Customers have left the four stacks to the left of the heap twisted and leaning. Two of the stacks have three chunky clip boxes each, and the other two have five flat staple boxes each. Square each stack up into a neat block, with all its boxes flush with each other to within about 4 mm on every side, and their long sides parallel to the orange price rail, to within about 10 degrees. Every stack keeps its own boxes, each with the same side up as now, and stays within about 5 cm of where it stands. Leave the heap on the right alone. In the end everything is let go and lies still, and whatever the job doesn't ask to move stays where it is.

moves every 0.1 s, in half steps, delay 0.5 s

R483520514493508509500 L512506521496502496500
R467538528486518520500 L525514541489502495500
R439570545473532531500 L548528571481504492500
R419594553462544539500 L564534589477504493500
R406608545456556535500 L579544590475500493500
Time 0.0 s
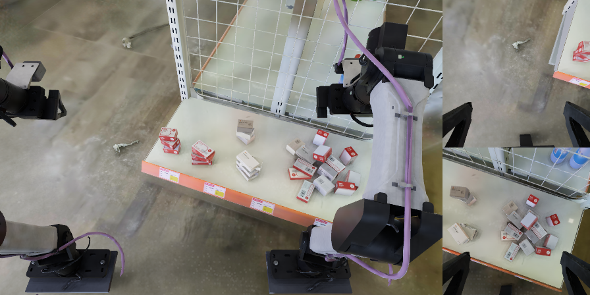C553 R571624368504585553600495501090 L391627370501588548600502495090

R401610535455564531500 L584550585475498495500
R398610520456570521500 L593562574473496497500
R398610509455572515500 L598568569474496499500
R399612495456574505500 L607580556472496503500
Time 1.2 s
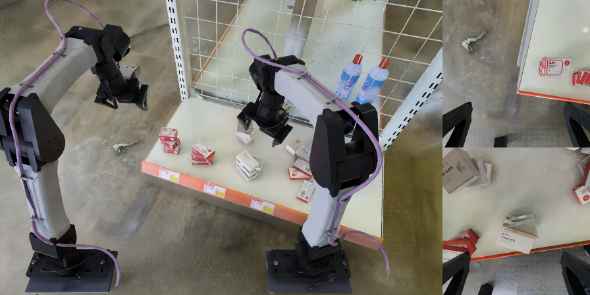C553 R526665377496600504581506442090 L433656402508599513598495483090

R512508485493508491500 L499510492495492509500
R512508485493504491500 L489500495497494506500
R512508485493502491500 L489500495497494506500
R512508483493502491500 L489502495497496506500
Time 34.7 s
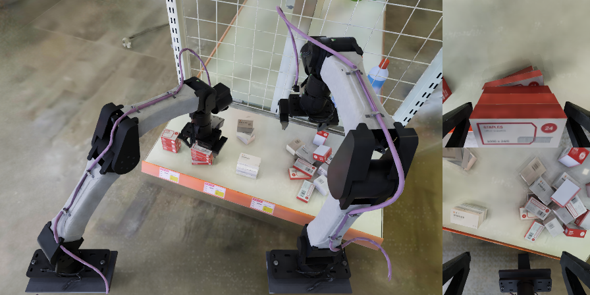C553 R555646372501599510600500498089 L483688386497600499588502453089

L495500494
L493500495
L493500495
L491486495498488502506
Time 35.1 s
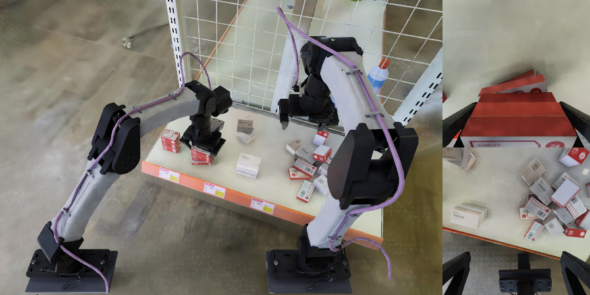C553 R555646372501599510600500498089 L483691386497600499588502453072

L491472493498474502500
L496478502500454500500
L503484510504438496500
L503498508504452498500
L498512502502472500500
L496510496500490500523
L491506495498498502523
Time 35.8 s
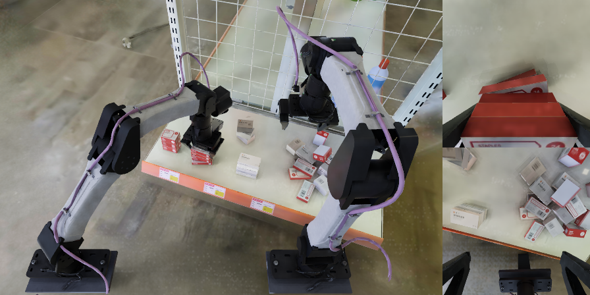C553 R555646372501599510600500498089 L483690386497600498591502458068

L498512500500500500513
L503524506504500498500
L498524500502500500500
L491518495498500502500
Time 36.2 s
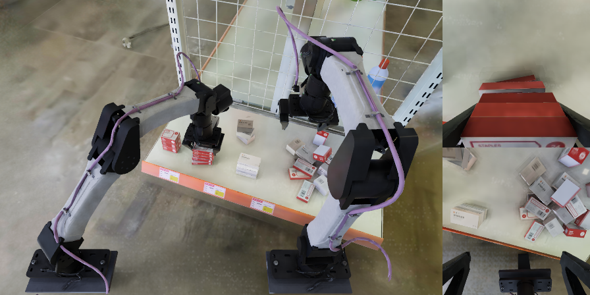C553 R555646372501599510600500498089 L484690386498600499597501476072

L494502497
L496498498
L496498496
L496498496
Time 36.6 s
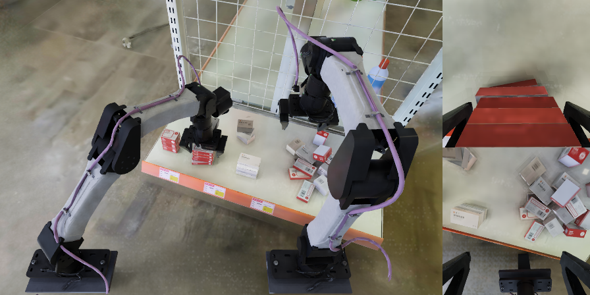C553 R555646372501599510600500498089 L484693386498600499597501476089

L496498496
L494498497
L494498497
L494498497
L496496496
L496496496
L496496496
L496496498
L496496498
L496496498
L496496496
L496496496
L496496496
L498494498
L498494498
L498494500
L498494500
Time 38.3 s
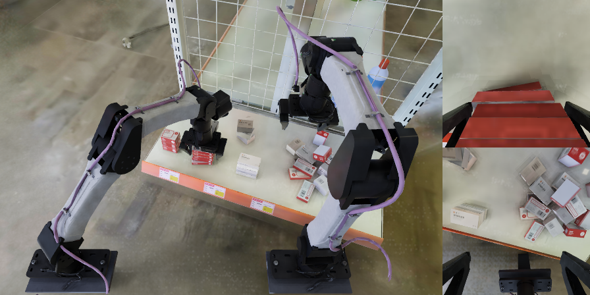C553 R555646372501599510600500498089 L484695386498600499597502476089

L498494500
L498494500
L500494500
L498494500
L498494500500500500473
L498494500500500500473
L498494500500500500486
L500494500
L500494500
L500494500
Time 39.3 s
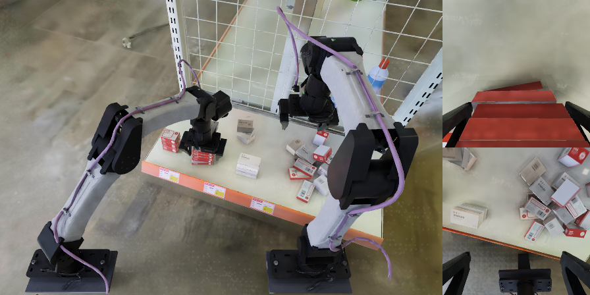C553 R555646372501599510600500498089 L483695386498600498597502476083

L493480495498488502506
L489466489496478504500
L491472493496462502500
L498480500500448500500
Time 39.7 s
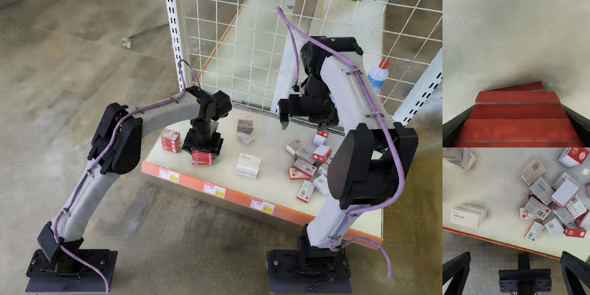C553 R555646372501599510600500498089 L483695386498600498597502476068

L500494502502460500500
L500504502502476500500
L498504502502492500523
L498502500500498500523
L500514504502500498514
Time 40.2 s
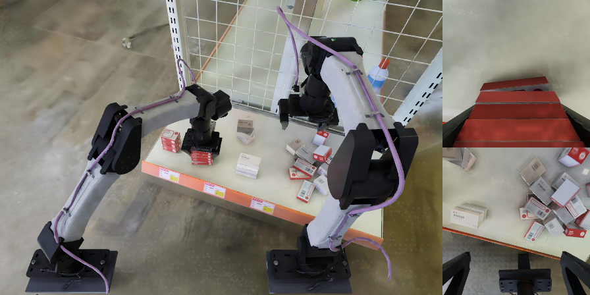C553 R555646372501599510600500498089 L482694384496600496599503485068

L505530507506500495500
L500528504504500498500
L498512500502500500500
L503496506
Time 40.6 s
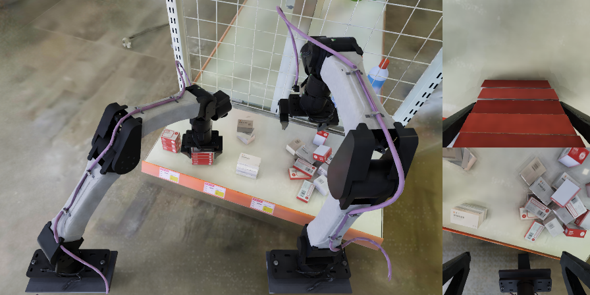C553 R555646372501599510600500498089 L483694384496600496600504496083

L503494506
L503494506
L503494506
L503494506
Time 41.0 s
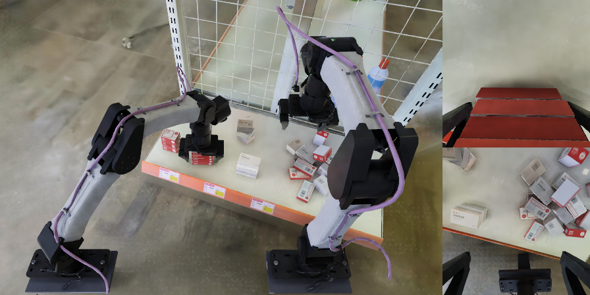C553 R555646372501599510600500498089 L482698384496600496600504496089

L503494506
L503494506
L503494506
L503494506
L500494504
L498494502
L498494500
L498494500
L498494500
L498494500
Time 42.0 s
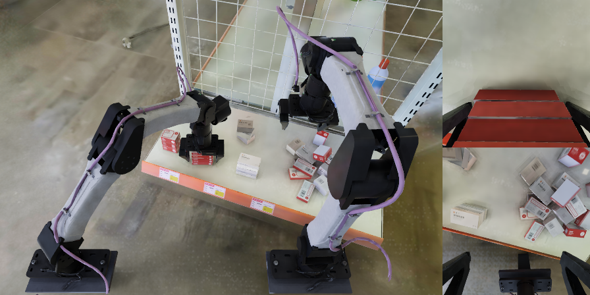C553 R555646372501599510600500498089 L482698384497600496600503496089

L498494500
L498494500
L498494500
L498494500
L498494500
L498494498
L498494498
L498494498
L498494498
L498496498
L498496498500500500473
L498496498500500500473
L498498498498500500486
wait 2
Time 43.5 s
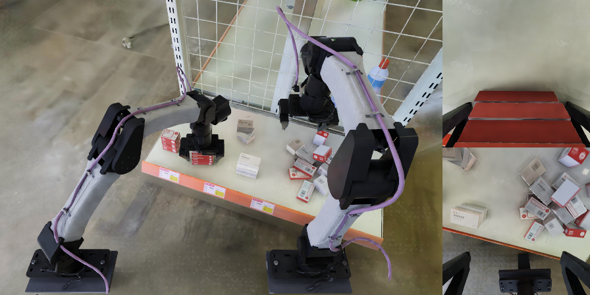C553 R555646372501599510600500498089 L482698385496600497600503496089

hold
L498490496498516500506
L498480496496532500500
L502484502500560498500
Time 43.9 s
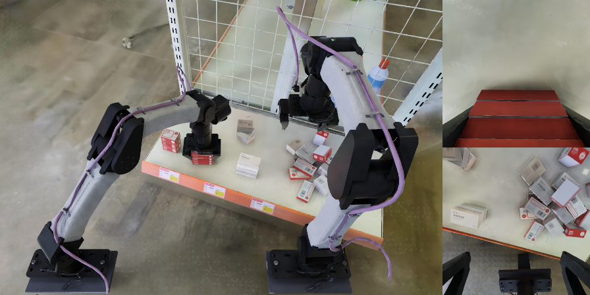C553 R555646372501599510600500498089 L482698385497600497600503496068

L511488509504580496500
L511498511505560493500
L511504509503532494500
L509504509504510496523
L509498509504500496523
L507482505502498498513
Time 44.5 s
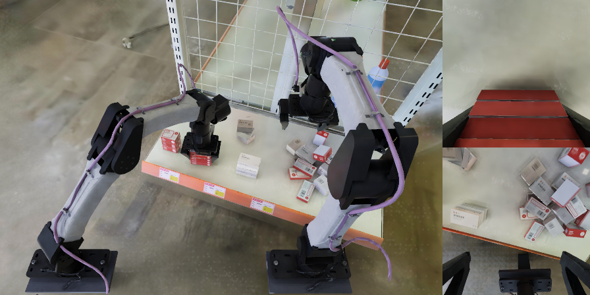C553 R555646372501599510600500498089 L481697384495600496598504479068

L502468502500498500500
L498432498498498500500
L495404493496498502500
L495398494498538498500
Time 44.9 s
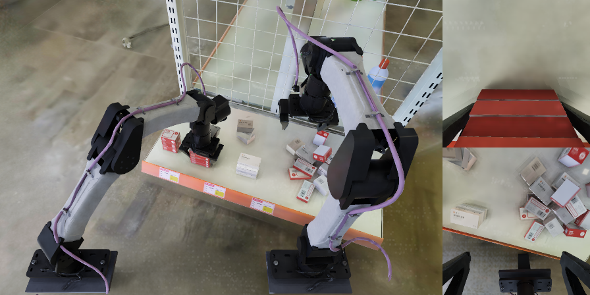C553 R555646372501599510600500498089 L481698384495600497593503462083

L498404496500578496500
L498444496500620498500
L502474502502646500500
L504500504502662500500
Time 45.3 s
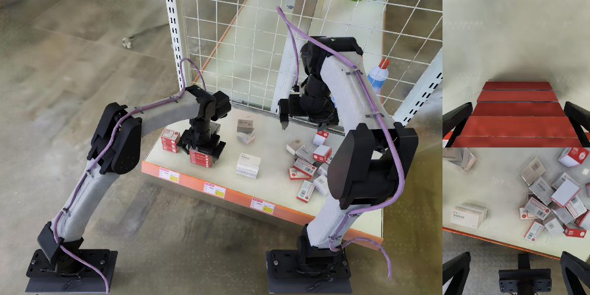C553 R555646372501599510600500498089 L482692385495600497593503462089

L507510505502670500500
L511536511504674500500
L516564514504676498500
L513576513502624498500
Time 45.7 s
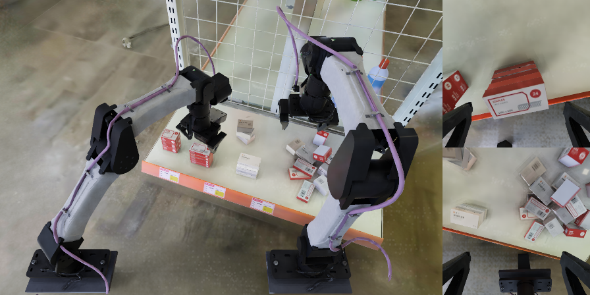C553 R555646372501599510600500498089 L482678386497600500574502432089

L516570514503572494500
L513548513503534494485
L509528507502516496485
L511510509502508496460
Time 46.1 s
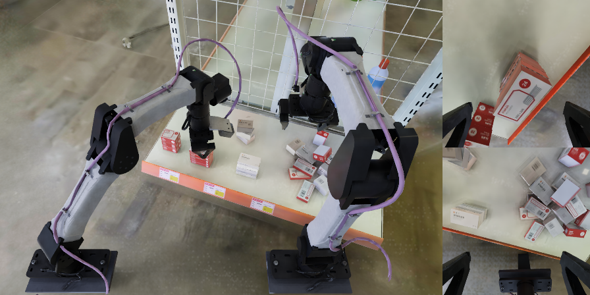C553 R555646372501599510600500498089 L482680387497600501503501400089

L511506507502504496460
L511506505502502496472
L511506507502502496492
L511506507502502496495
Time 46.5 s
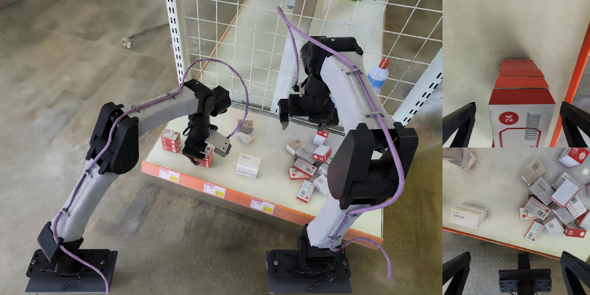C553 R555646372501599510600500498089 L481689387496600500464499407079

L511506507501502494495
L511506507501500494495
L511506505501500494526
L511506507501500494526
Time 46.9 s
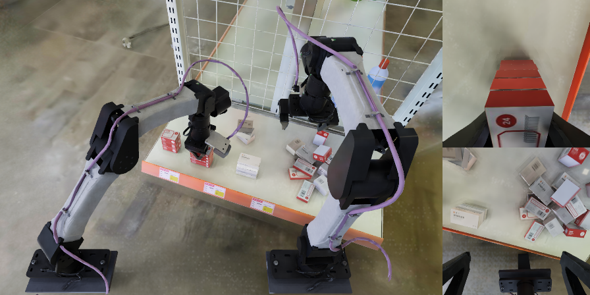C553 R555646372501599510600500498089 L481690387496600501462499407037

L511506505500500496516
L511506505
L511506505
L508506503
L513530507501500494520
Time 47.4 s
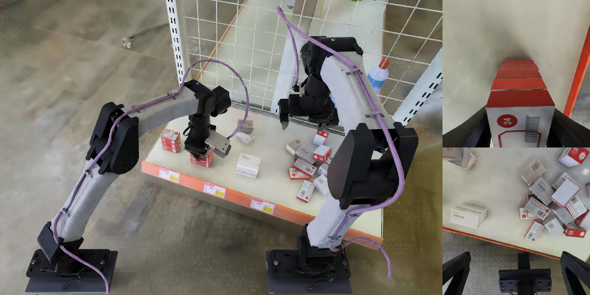C553 R555646372501599510600500498089 L482690387496600501462499408054

L517552512505500491520
L511560507501500494507
L508550503500500496500
L511528507501500494460
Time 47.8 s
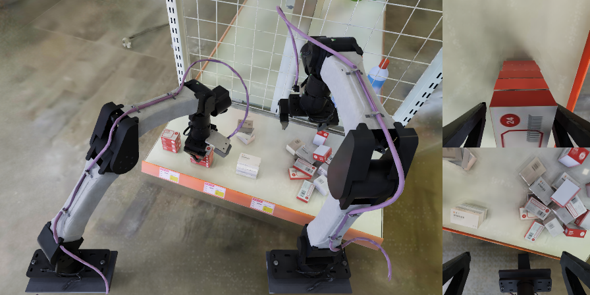C553 R555646372501599510600500498089 L482689388497600501462500408062

L511522505501500494460
L508520503500500496471
L508514503500500496491
L511512505500500496495
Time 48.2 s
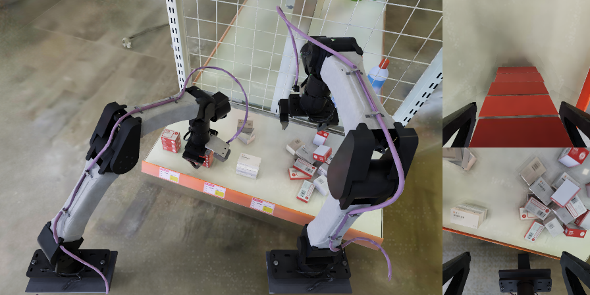C553 R555646372501599510600500498089 L481695387496600501462500408080

L511510505500500496495
L511510505500500496495
L511510505500500496529
L511512505500500496529
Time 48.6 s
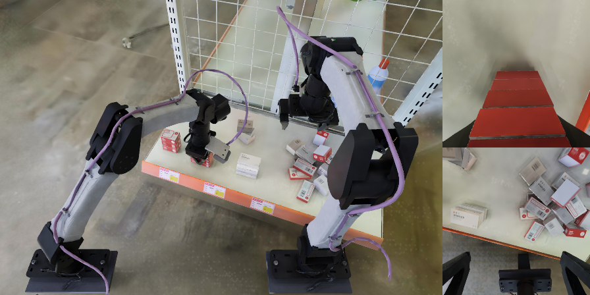C553 R555646372501599510600500498089 L482697387497600501462500408036

L511512505500500496517
L511510505
L511510505
L511510505
L511510505
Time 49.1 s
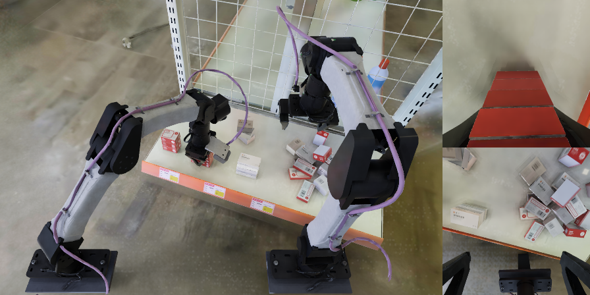C553 R555646372501599510600500498089 L482697387497600501462500408056

L511510505
L508512503
L506514499
L502514498
L500516496
L500516496
L500514496
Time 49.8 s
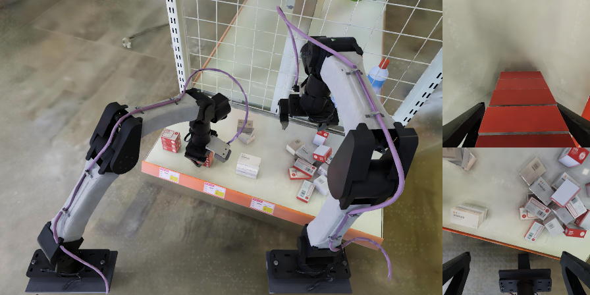C553 R555646372501599510600500498089 L482696388498600503462502408064

L500516496
L500516496
L500516496
L500516496
L500516496
L500514496
L498508496
L500502498
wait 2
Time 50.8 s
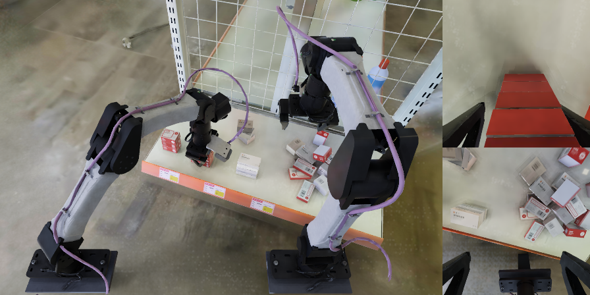C553 R555646372501599510600500498089 L483697388499600503462502408064

R487508524 L489468491496500504525
R475514549498502500500 L480434482491500509525
R453528584496502500500 L482398482493500507513
R437542606494506501500 L482382482494500505500
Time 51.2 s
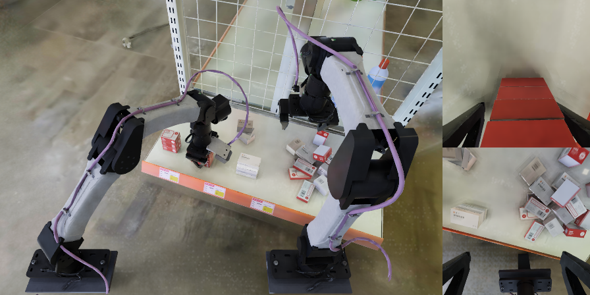C553 R555646372501599510600500498089 L483698388498600502462501408064

R424558609494508501500 L451382493496472502500
R419566606494510501500 L424380509498442500500
R414576594496510500500 L390384525502406498500
R410580591496512500500 L374372538507380491500
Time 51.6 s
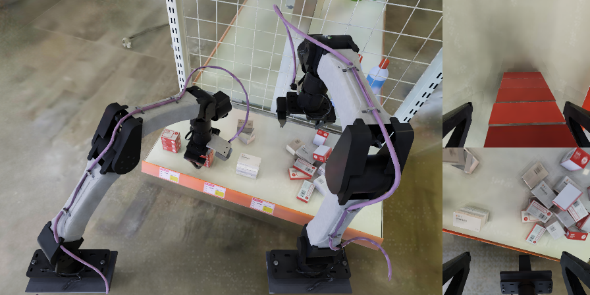C553 R553647376500600509600500498089 L483693388499600502462501408089

R412584574496512500500 L364376529509368491500
R415586566496512500500 L363392516505362491500
R434574542496510498500 L365418497501360492500
R449558530498508500500 L368436489499358492500
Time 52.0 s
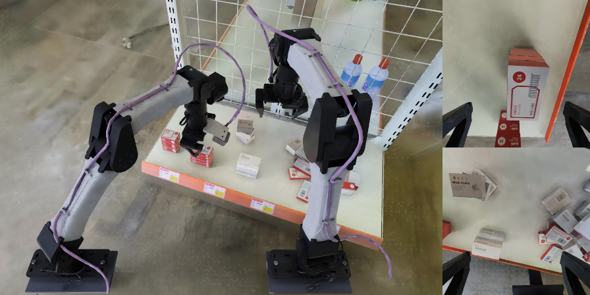C553 R541656394500600505600500498089 L478678391499600501475501403089

R472532515500508500500 L371446480499358492500
R487514510 L373444482503356490500
R493506509 L385454477505364489500
R495506507 L394462474507372491500
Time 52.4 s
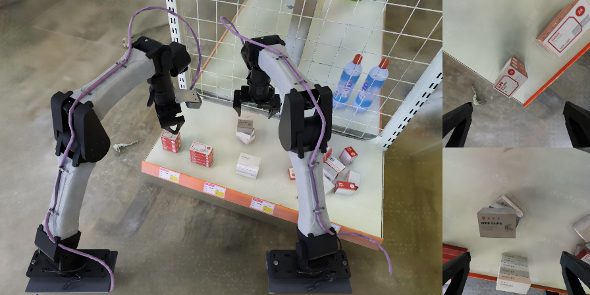C553 R527670406501600502600500495089 L457662398501600506538505408089

R495506507 L423474475505398493500
R494508505 L445480480506418495500
R496508504 L473486489506448497500
R496508504 L487488491506470499500
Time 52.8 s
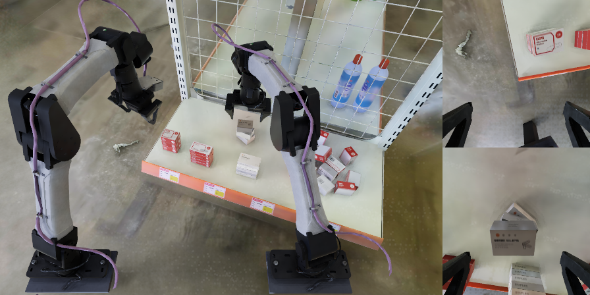C553 R522675408501600501600499492089 L435655395500600504589502453089

R496508504 L495486493506484499500
R496508504 L495484493506490499500
R496508504 L493484493506492501500
R496508504 L493484491506494501500
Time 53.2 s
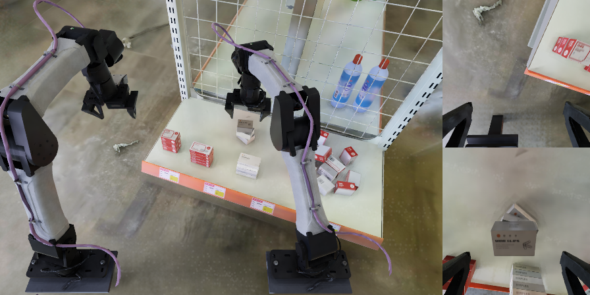C553 R522675408501600502600500491089 L423653391500600503600500501089

R496508504 L493484491506496501500
R496508504 L493484491506496501500
R496508504 L493484491506496501500
R496508504 L493484491506496501500
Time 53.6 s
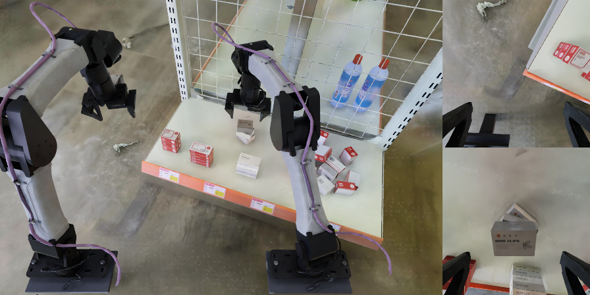C553 R522675408501600502600500491089 L423653391501600503600499509089

R496508504 L493484491506496501500
R496508502 L493484491506496501500
R496508502 L493482491506496501500
R496508502 L493484493506496501500
R496508502 L493488495
R496508502 L493492495
R496508502 L495492494
R496508502 L495492494
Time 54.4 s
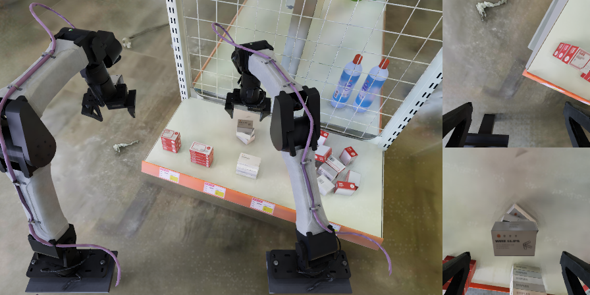C553 R522675408501600502600500491089 L423653391501600504600498510089

R496508502 L495490494
R496508502 L495490494
R496508502 L495490494
R496506500 L495490494
R498504500 L495490494
L496492496
L496496498
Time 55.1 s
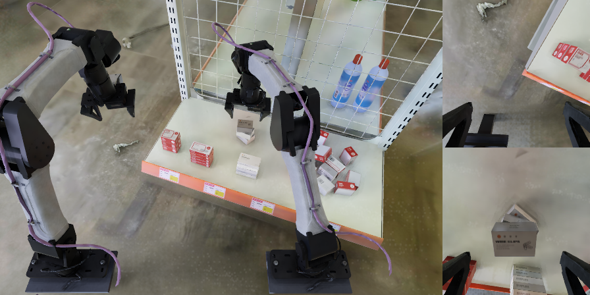C553 R522675408501600502600500491089 L423653390501600505599498510089

hold
L496502500
L496502500
hold
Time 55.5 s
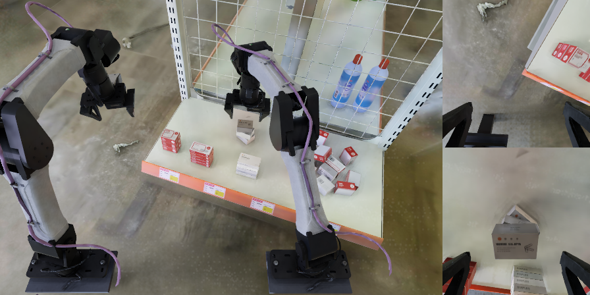C553 R522675408501600502600500491089 L422652390502600506599498511089

R496522502500496500500
R494544505
R496556502
R498556500
R500534500500496500485
R500514498498496500485
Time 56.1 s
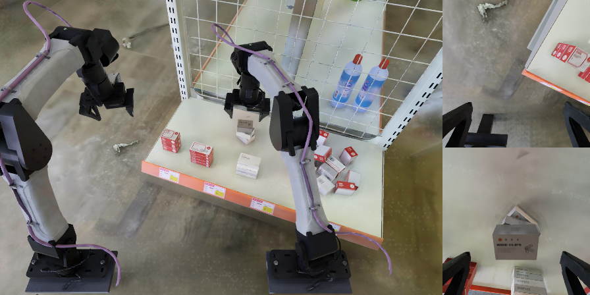C553 R522676409500600502600500491089 L422651390502600506599498511089

R500500500500496500465
R500498498500498500473
R500498498500498500486
hold
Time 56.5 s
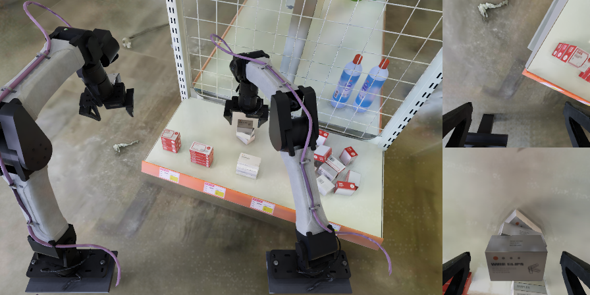C553 R521684408501600500600499491086 L422651390501600506599498511089

hold
hold
R503486494498512498500
R505472487496528498500
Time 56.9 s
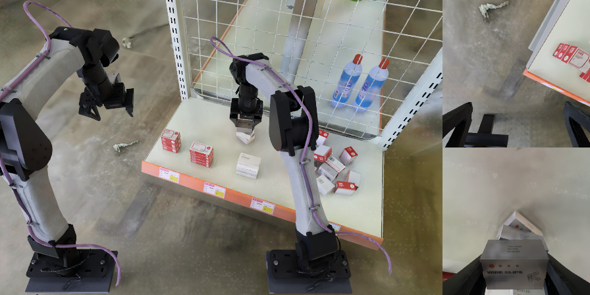C553 R521685408501600500600499491050 L422651390501600506599499511089

R503476492496552498500
R504486498500572500500
R504502498498554498500
R503516494498530498500
R503514494498512498540
R505510493496502498540
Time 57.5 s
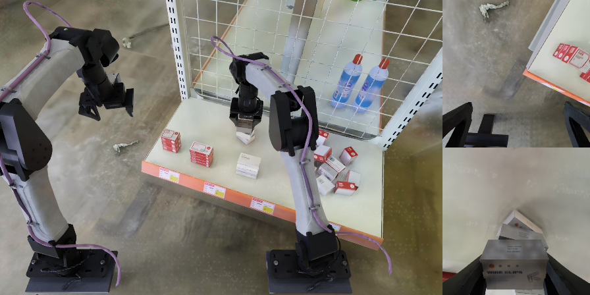C553 R521684408501600500599499485049 L422651390501600506599499511089

R501524506502500500522
R498546514506500501500
R501546506502502500485
R504528496498502500485
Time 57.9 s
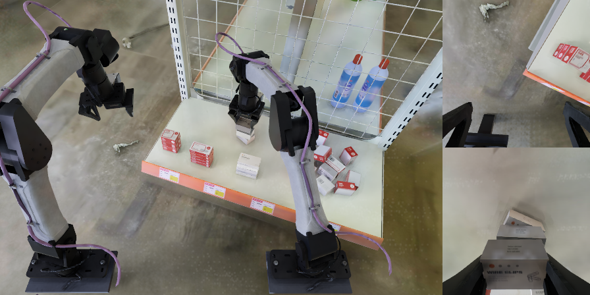C553 R520684407502600499593498464058 L422651390501600506599499511089

R502510500500500500465
R504506498500500500473
R504504498498500500486
R504502496
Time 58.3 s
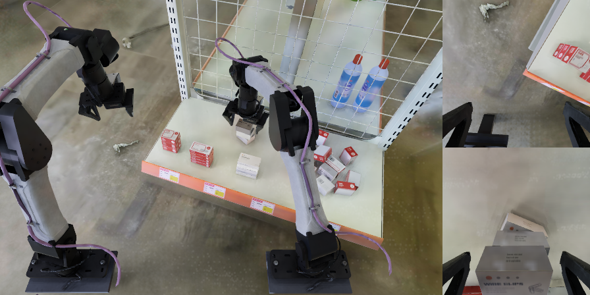C553 R520688407502600499593498464086 L422651390501600506599499511089

R504500496
R504500496
R505486493498522498506
R509472491496542498500
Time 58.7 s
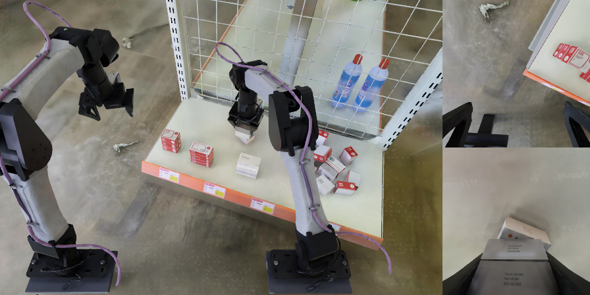C553 R520690407502600499593498464052 L422651390501600506599499511089

R508478501498574500500
R507484511504600502500
R507500511504576502500
R509512505502542500500
R508510501500516500538
